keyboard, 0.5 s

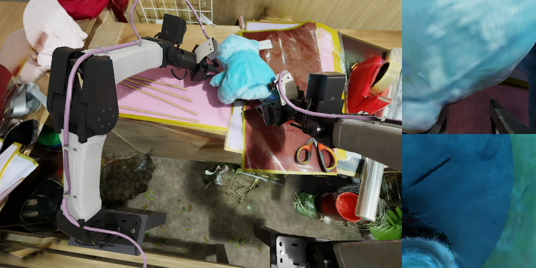R 185 512 303, -36 67 65, 87 -1 49, 73. L 22 508 437, 83 54 11, 13 0 -99, 35. Camera 585, -5 93 37, 100 6 0

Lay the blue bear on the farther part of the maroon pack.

R> r1 x2 L> a1 r1 w1
